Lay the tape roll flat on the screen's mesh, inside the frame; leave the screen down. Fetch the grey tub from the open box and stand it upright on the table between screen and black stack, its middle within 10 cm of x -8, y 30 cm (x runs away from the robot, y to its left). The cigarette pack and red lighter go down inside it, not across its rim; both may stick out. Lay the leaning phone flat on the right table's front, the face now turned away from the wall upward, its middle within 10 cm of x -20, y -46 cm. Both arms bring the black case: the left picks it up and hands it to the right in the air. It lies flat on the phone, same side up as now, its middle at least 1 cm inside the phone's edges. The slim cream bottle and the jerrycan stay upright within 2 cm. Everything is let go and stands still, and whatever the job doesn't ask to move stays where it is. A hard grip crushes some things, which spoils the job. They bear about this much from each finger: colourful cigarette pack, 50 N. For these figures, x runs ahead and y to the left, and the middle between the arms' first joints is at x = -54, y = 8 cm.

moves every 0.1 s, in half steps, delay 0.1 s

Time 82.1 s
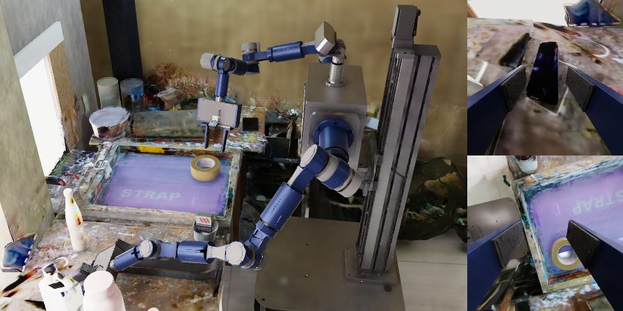C535 R480765640489594469406500535059e517718726 L374808514419559506507500600056e505747489

hold
L500506500
L502514500
L500510502
hold
L500498500500500500467
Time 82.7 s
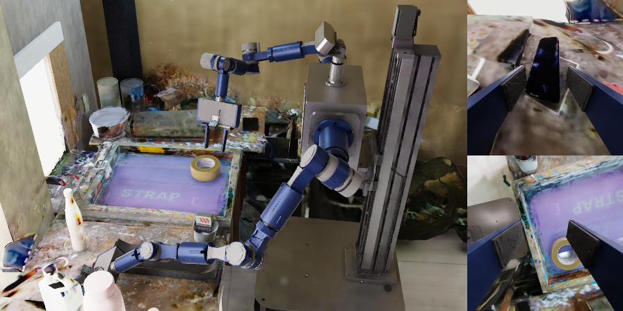C535 R480765640489594469406500535059e517718726 L374810514419559506507500600056e505748489

L500498500498500500467
L500500500500500500479
L500500500500500500479
L500500500500500500479
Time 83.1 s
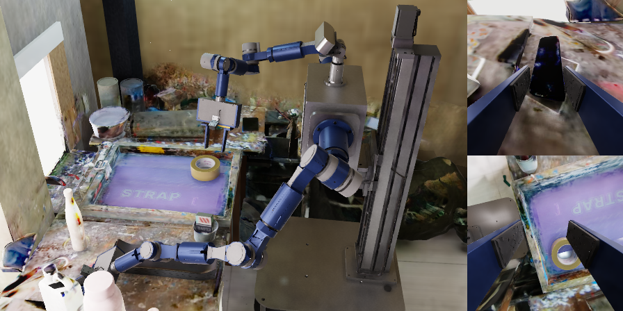C535 R480765640489594469406500535059e517718726 L374810514419559505507500600044e505747489

L510470499
L518440497
L532422497
L544412496
L552408497
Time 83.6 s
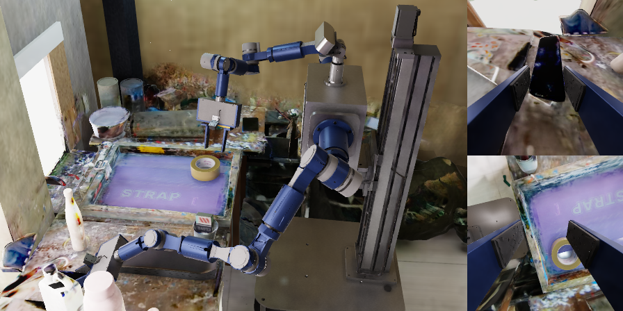C535 R480765640489594469406500535059e517718726 L379797515419559506507499600044e507743481

L554406494
L554406496
L554406494
L530444498
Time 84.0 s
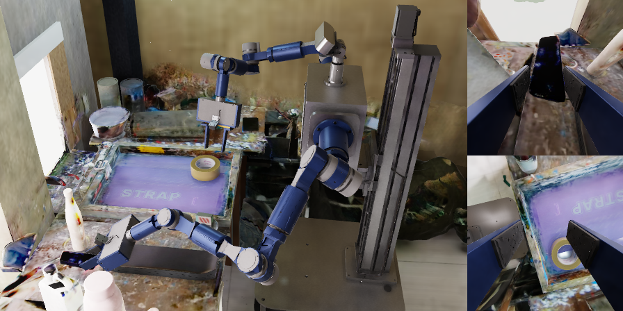C535 R480765640489594469406500535059e517718726 L391777515419559506507499600044e512735469

L508484497e501482490
Le499490496
hold
hold
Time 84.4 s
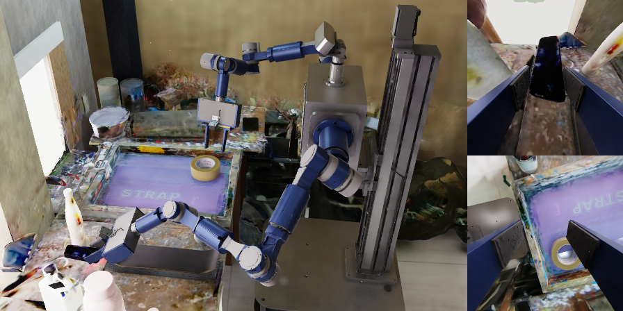C535 R480765640489594469406500535059e517718726 L393773515420559506507500600044e513730466

hold
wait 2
L526498512500508500490
L552494525500518500490
L562494528500520500490
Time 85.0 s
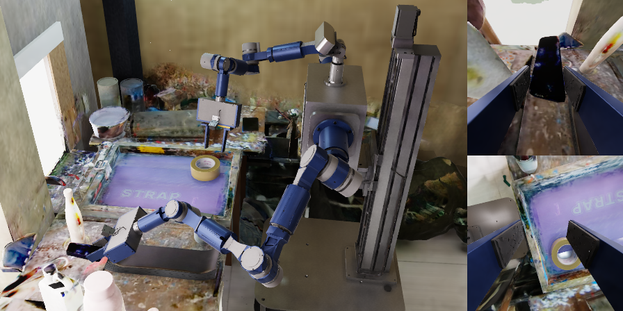C535 R480765640489594469406500535059e517718726 L397772517420559510512500599044e515729464

L560494528500520500490
L555498535500522500490
L552500539498524500490
L549502546498524498490
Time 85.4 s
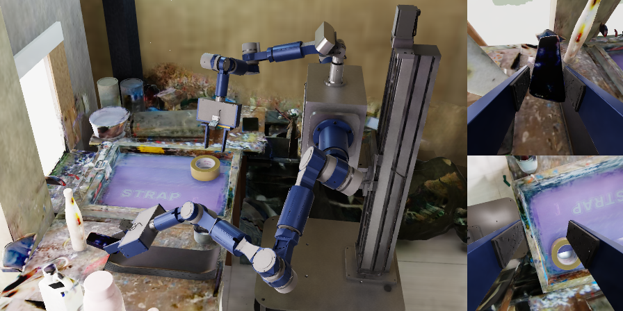C535 R480765640489594469406500535059e517718726 L408770524422558522527500596044e521724457

L545502548500524498490
L542502553500524500490
L540504555500526500490
L538506557500526500490
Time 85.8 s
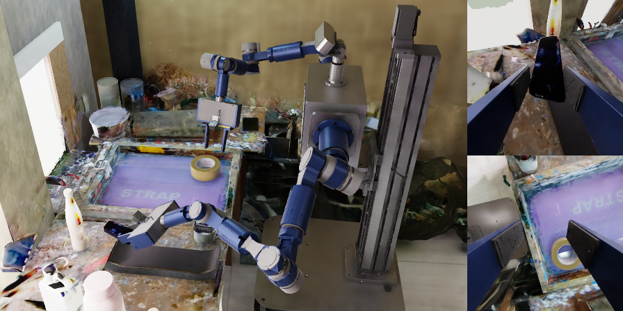C535 R480765640489594469406500535059e517718726 L418771535427559536544500590044e523720454

L536504557502526500490
L537504559502526500490
L537504559500526500490
L537504559500526500490e491514507
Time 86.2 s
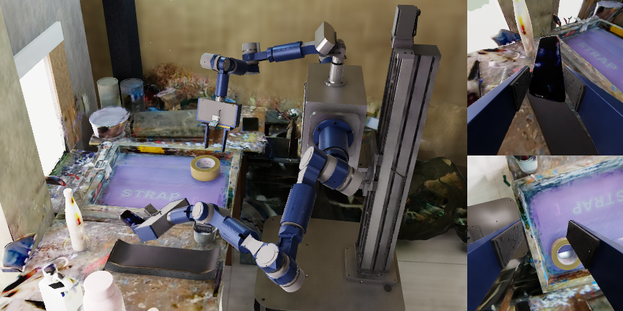C535 R480765640489594469406500535059e517718726 L426772547436559549561500579044e522718454

L535502560500526500490e491518509
L537506561502526498490
L537502559502526500490
L535502560502526500490
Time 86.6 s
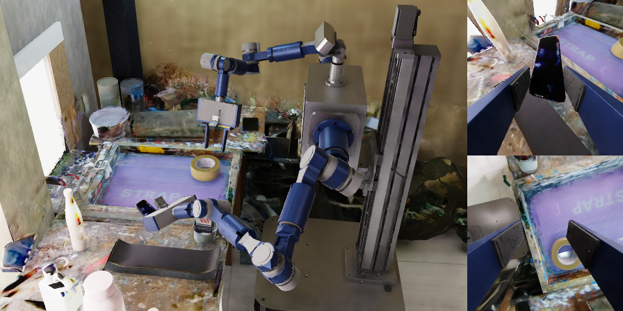C535 R480765640489594469406500535059e517718726 L434773560447559561576500565044e520719456

L535502562500526500490e481524521
L535500562502526500490e483536523
L539506561502526498490
L539504561502526498490
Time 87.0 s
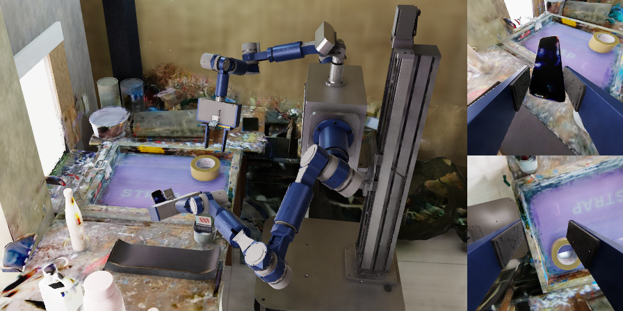C535 R480765640489594469406500535059e517718726 L442774572460559570587501549044e516723460

L537500561502526498490
L537502559500526498490e479548537
L537502561500526500490e482562545
L539506563502526498490
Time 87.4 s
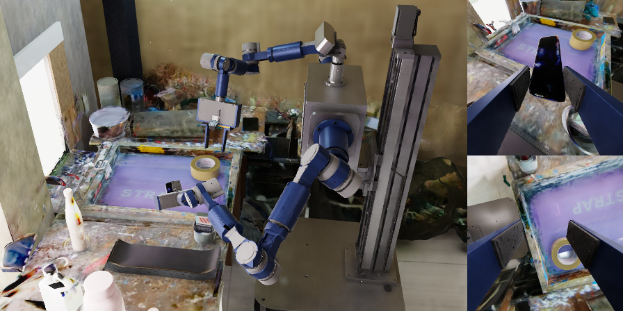C535 R480765640489594469406500535059e517718726 L449774585475559577595500531044e510728467

L539506561502528498490
L537502561502528500490e477540552
L537502561502526500490e480544557
L539502563502526500490
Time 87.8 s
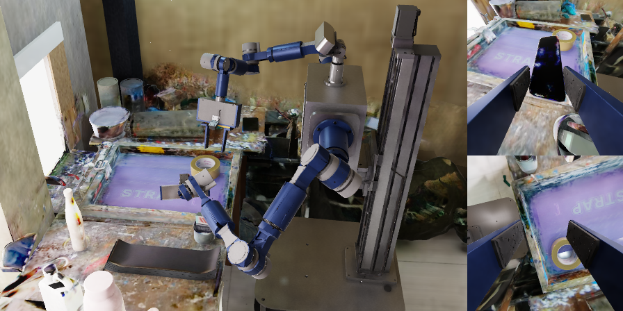C535 R480765640489594469406500535059e517718726 L457776598491559580599500511044e505736477

L539502561500526500490
L537502561500526498490
L537502561500526498490e478526572
L536502555500526500490e484528569
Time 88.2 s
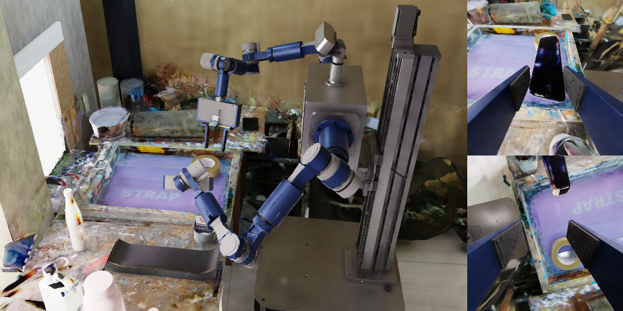C535 R480765640489594469406500535059e517718726 L465777610507559580600499492044e500740489

L531502548502522500490
L526502539502516498490
L513498522500508500490
L510500517500508500490
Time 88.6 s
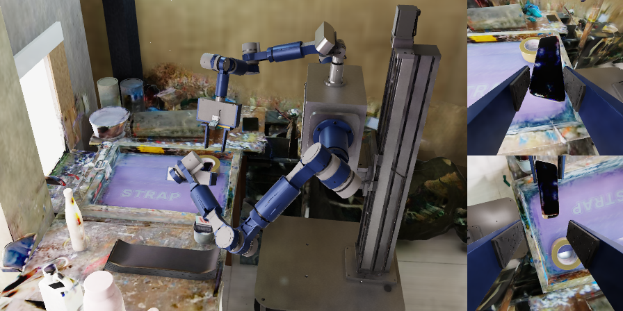C535 R480765640489594469406500535059e517718726 L471778619518558579598499478044e498743500

L511502519500508500490e500512528
L513500518500508500490e500514530
L510500515500506500490
L508502513500506500490
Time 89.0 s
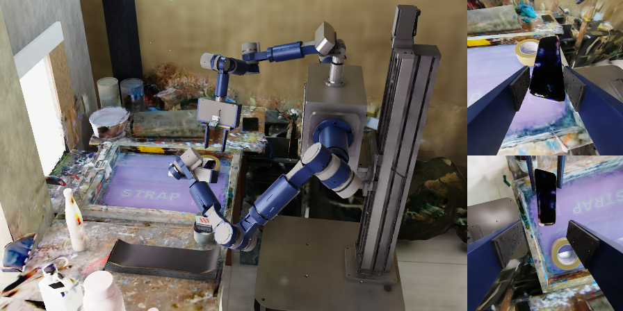C535 R480765640489594469406500535059e517718726 L473778622523559578596499472044e497745505

L506500511
L507498509500504500490
L507500507
L505500509500504500490
